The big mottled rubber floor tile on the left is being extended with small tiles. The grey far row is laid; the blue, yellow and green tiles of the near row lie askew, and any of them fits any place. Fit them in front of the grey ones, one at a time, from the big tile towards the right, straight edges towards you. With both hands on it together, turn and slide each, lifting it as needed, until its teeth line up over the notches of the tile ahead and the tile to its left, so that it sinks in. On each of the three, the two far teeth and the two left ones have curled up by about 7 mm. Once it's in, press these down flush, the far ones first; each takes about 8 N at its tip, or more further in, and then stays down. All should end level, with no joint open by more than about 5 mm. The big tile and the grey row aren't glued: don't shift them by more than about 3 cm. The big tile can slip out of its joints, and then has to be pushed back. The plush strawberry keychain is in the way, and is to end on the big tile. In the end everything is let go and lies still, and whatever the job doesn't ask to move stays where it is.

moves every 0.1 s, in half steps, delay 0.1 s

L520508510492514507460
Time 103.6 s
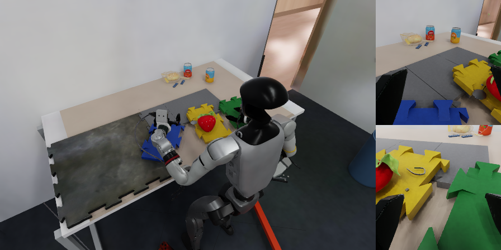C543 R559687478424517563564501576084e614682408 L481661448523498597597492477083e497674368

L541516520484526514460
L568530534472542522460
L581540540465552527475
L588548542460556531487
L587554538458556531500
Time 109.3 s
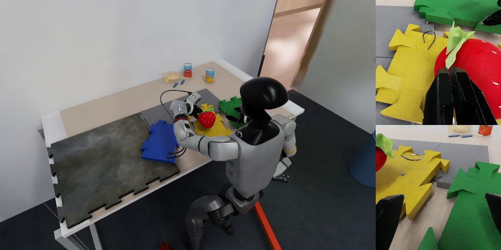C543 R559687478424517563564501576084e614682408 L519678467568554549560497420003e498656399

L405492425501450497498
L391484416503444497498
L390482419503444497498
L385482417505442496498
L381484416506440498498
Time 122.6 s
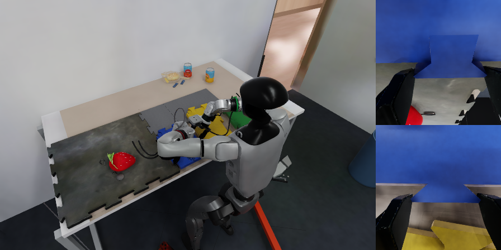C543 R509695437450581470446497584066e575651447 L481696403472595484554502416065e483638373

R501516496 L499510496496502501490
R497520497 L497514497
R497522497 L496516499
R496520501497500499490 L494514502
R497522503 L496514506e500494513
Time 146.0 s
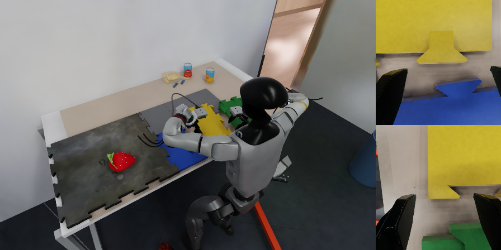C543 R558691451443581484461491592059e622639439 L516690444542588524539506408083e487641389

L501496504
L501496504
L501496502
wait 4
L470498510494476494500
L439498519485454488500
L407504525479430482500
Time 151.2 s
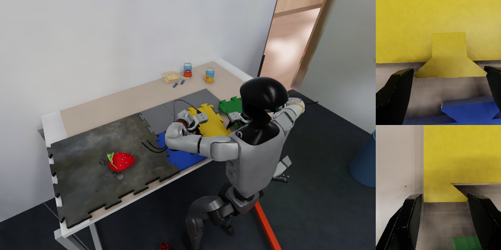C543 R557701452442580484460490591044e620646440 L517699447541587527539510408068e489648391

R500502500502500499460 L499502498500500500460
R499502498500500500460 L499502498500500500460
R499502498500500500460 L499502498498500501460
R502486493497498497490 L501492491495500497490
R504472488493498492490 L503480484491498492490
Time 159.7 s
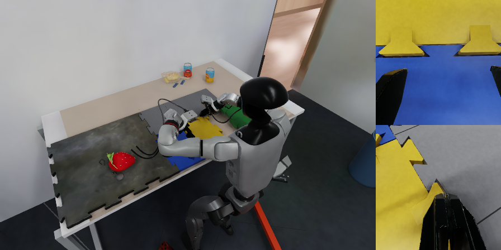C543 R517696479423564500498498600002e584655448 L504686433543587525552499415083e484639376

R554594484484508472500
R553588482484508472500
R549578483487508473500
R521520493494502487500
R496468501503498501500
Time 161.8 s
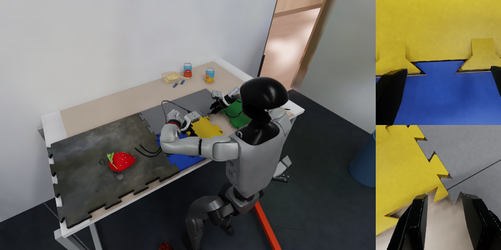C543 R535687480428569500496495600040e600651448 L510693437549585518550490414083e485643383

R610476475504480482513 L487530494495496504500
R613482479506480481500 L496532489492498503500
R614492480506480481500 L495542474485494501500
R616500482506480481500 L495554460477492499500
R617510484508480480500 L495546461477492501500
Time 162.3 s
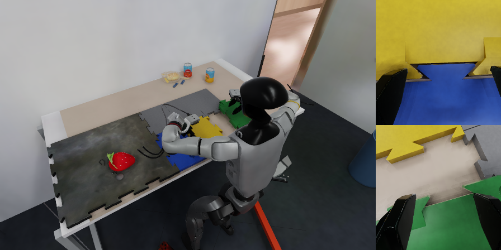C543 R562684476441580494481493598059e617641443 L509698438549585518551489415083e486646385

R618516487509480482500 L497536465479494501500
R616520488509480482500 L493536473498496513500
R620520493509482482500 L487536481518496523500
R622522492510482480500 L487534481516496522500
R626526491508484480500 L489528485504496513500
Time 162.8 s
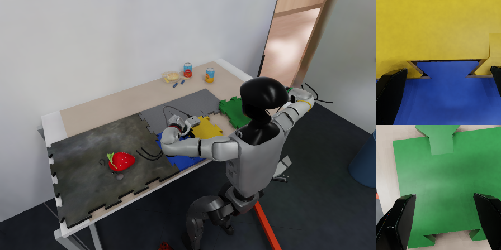C543 R588688472455589491466492594059e625635435 L509699437544586525552498415083e485646383

R607522493507486483500 L496504495497498503500
R589516495506490485500 L504480505499502498500
R554508498503496490500 L490446495
R534504499502500493500 L476414485
R517502501 L479430488
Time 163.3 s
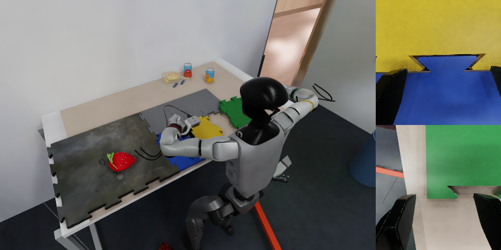C543 R604691470464593491456492589059e627633432 L507695436541587526552501415083e485645381

R516504499 L496466495
R515504499 L506490500
R515502499 L503492501
R511502501 L503492503
R507502502 L501492502
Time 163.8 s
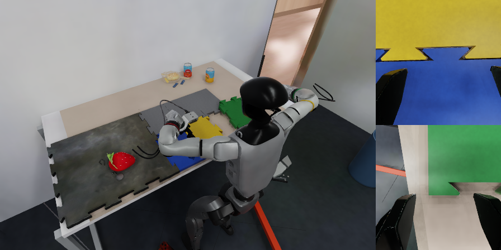C543 R606691470465593491456492590059e627633432 L505689435542587526552500414083e484641378

R504500501 L501494502
hold
hold
hold
hold
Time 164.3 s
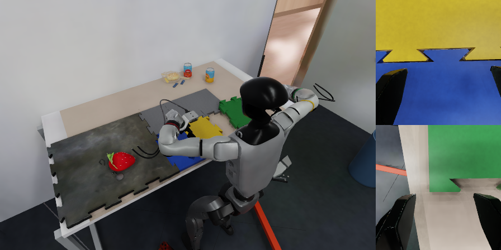C543 R606692471466594491457492590059e627633432 L505688435542587526552501414083e484641379

L528488514
L556476528501502497500
L598482545503504497500
L620494554503506497500
L630502559503504497500
L626502561506502498500
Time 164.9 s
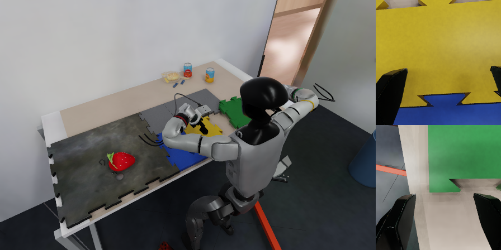C543 R606692471465593491457492590059e627633432 L524685444546585526547502412083e488642390

L624504561506500498500
L623502564506502500500
L622508566504502501500
L618516568506500500500
L587532557
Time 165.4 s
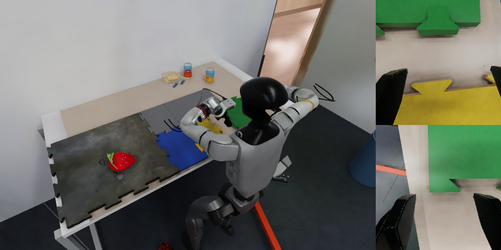C543 R606692471465593491457492590059e627633432 L555685457550582527543503410083e505646410

L560540547505498503500
L525530530
L505516515504500505500
L496506506504502505500
hold
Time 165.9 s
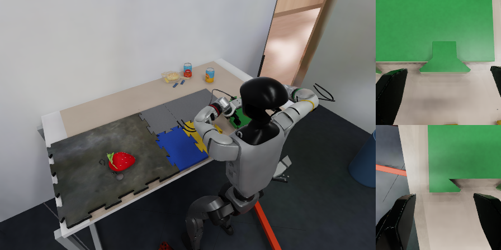C543 R606691471465593491457492590059e627633432 L565690464550581529544504410083e518648415

hold
hold
hold
hold
hold
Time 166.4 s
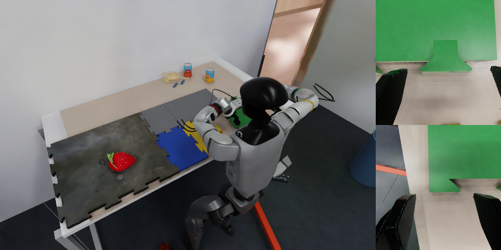C543 R606691471465593491457492590059e627634432 L565690464549582529543506410083e518648415

hold
R495520504 L503518503503502501500
R492540509503500501500 L503536509503502503500
R496550508 L501548508
R501548504 L496548508
R503534501 L497536503
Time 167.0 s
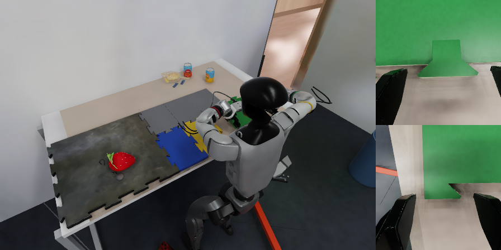C543 R605697471464593492457491590059e627637433 L566696465549582530542508409083e520650415

R502526499 L498524501
R502514499 L497514499
R501508497 L497508499
R501504497500498500460 L498504501500500500460
R499504498500498500460 L499504498500500500460
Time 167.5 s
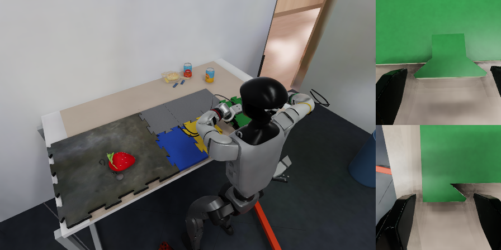C543 R606701472465593493457491590053e626640434 L566699465548582530542509410076e520652415

R499504498500498500460 L499504498499500498460
R499504498500498500460 L499504498500500500460
R499504498500500500460 L499504498500500500460
R497502499500500500460 L499504498500500500460
R496484493495498497490 L497488491495498497490
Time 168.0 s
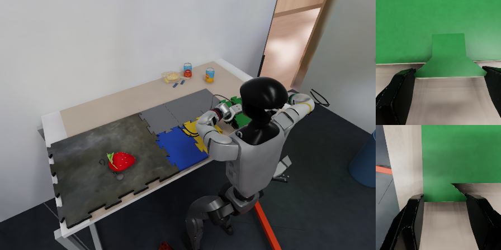C543 R606701472465593493457491590041e627639434 L566699465549582530541509409065e520652414

R493466485490496495490 L492472484490496495490
R483460474490494495490 L486468465489494493490
R476464468494492496490 L481468456494492494490
R471476463499490498490 L474478450499490498490
R469486460502490499490 L473484446500490500490
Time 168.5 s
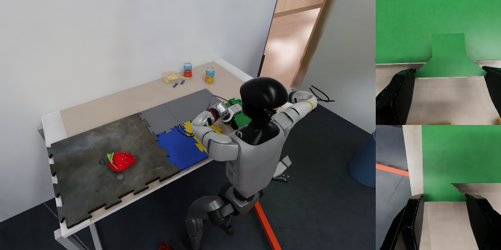C543 R603697466468594486454498589041e627635433 L563696459550582527545502411066e514653412

R467490458503490501490 L472488444501488502490
R466492461503490501490 L471488445503488501490
R471494470503490501490 L474488456503490501490
R474494479505492503490 L479488469504494501490
R487492494 L491488486
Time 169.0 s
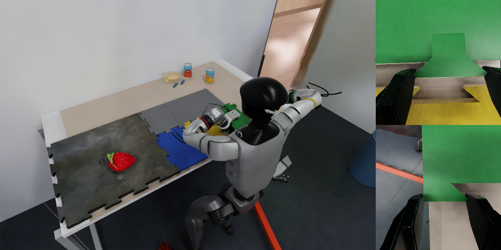C543 R597696457470594482447499585041e628629430 L558696447548583530551501414066e506658406

R494494500 L496490495
R497494505 L501490502
R499494504 L503492501
R499494504 L503492501
R499494504 L503492501
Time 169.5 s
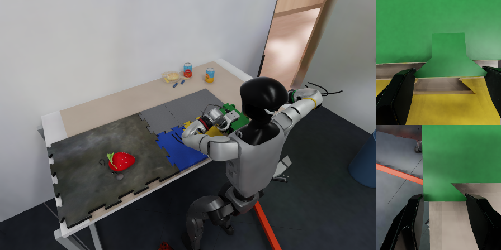C543 R596696456469594483446498584041e628628430 L557695445547583531552503415066e505659405

R499494504 L503492501
R499496504 L501494504
R499496504 L501494504
R499498503 L501496502
hold
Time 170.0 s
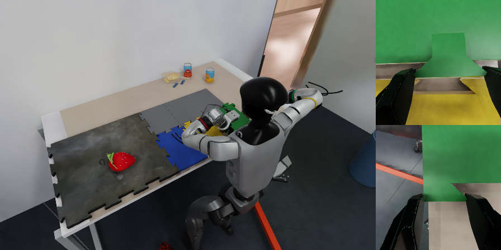C543 R596695456469594484446497584041e628627429 L557695446547582532552503415066e505659405

hold
hold
R487504494496502499490 L487500498496500499490
R475508487492504501490 L475504494492502501490
R475514487492504501490 L475510494492502501490
R484516491494502500490 L484518495494500500490
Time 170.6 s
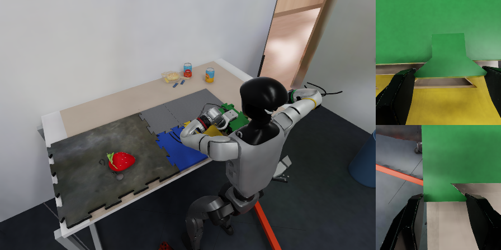C543 R593696456469593482447499585041e628629430 L554694445548583529551501414066e503658404

R489514498 L489518498
R486512503 L488516502
R487512504 L489516504
R489514506499502503490 L491516505
R493516504497502503490 L495516504497500503490
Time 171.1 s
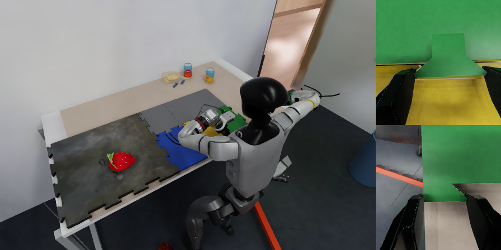C543 R591698455469593480447500585041e627632431 L552697445548583528551499414066e501657403

R496518499493502504490 L498516501496500506490
R497512499 L498514501496500506490
R499508498 L497510499
R499502496499500503519 L499506496497500503519
R499498496499500503519 L499504496499500503519
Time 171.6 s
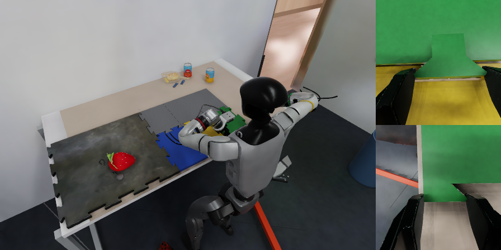C543 R591700456468592479447501585042e627634432 L552698446547584527551498414066e502657404

R498476494498502501517 L499480496499500503516
R497456491 L498462494
R473444509494514506500 L490462497494498502500
R453448524492524513500 L485478499492498503500
R422468556492546520460 L473490507492498503500e488466502
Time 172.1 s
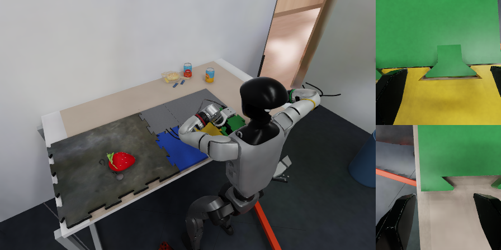C543 R589692459466592483451498587059e627631432 L551690447547584528551501414083e501653405

R404486579491562522460 L462494513493496504500e485464499
R394500593489572525460 L459500516491496503500
R401502601489576525479 L462504513491498503500
R401504601489576525493 L458502519491496505500
R401504601489576525500 L453502522494496506500
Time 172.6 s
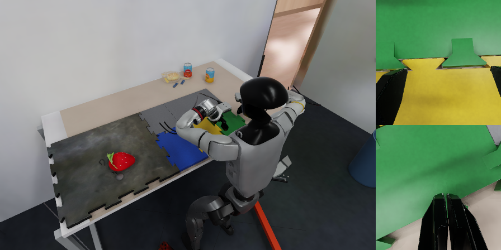C543 R567689479445583501494494600003e618642441 L545686451546585526551499414083e499646405

R420504582491562518500 L458504519493496504500
R439504563492548513500 L462508513495494504500
R467502532494526508500 L475510506495494504500
R480502509496510506500 L482512502496496506500
R490500497 L487512500496496506500
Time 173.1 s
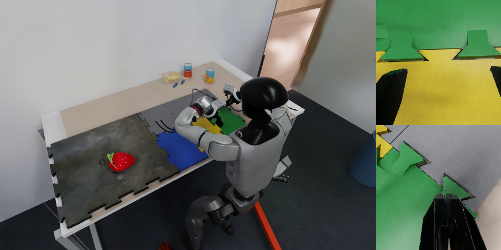C543 R554689495440577522533499595002e605648448 L540685454545585526551499414083e498642405

R486500490 L489512499497496503500
R483500489 L491512499
R483500489 L491512499
R488498489 L491510499
R491498492 L493508498
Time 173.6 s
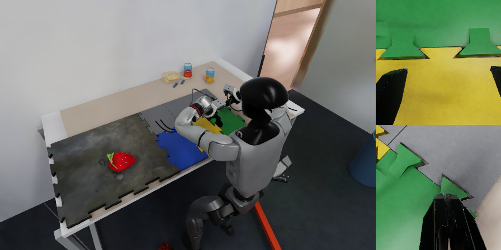C543 R553689495440577522533499594002e604649448 L539685454544586525552499415083e498642405

R494498496 L497506499
hold
hold
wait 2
R463514489
R428526480
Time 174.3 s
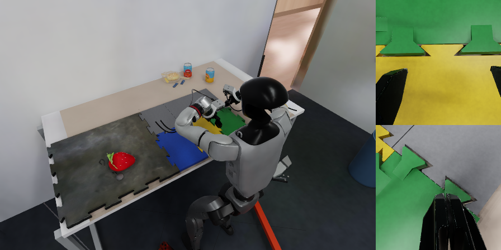C543 R552689494439576521532500595002e603649448 L538686454543587525553498415083e498642405

R404536471502498499500
R407536475
R448542484503502495500
R487544494500504494500
R533562491492506484500
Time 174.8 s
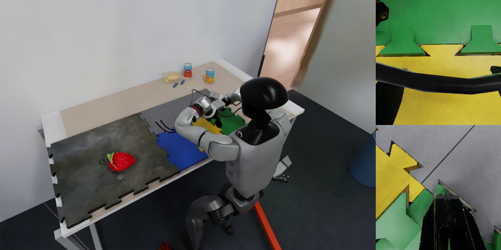C543 R534696488438576519530501595002e592654449 L538686454543587525553498415083e498642405

R552588474483508474500
R552582472482508472500
R550574473483508474500
R522520490494502487500
R497470505503498501500
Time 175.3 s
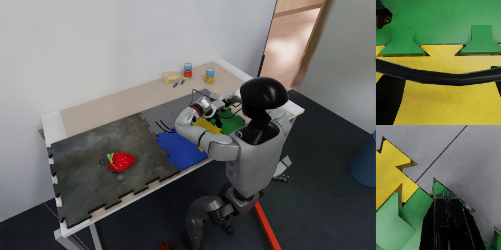C543 R534698489438576521531499595002e593655448 L538686454543587525553498415083e498642405

R534468526
R562466546
R584482560505498503500
R592508560
R565530537501500496500
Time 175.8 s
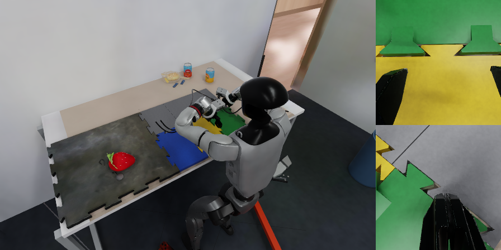C543 R547694497438576520531500595002e596651449 L538686454543587525553498415083e498642405

R539540516
R532560487492502488500
R542584469480506479500
R542580469480508477500
R540570469480506479500
